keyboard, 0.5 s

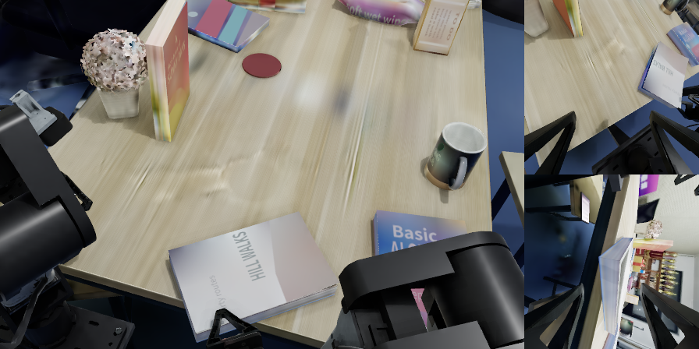R 2 670 290, -30 36 89, -16 -93 32, 78. L -238 561 453, 55 75 36, 74 -24 -63, 98. Camera 696, 6 75 66, 100 -8 0

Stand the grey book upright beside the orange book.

R> a1 f1 s1 i1 L> a1 s1
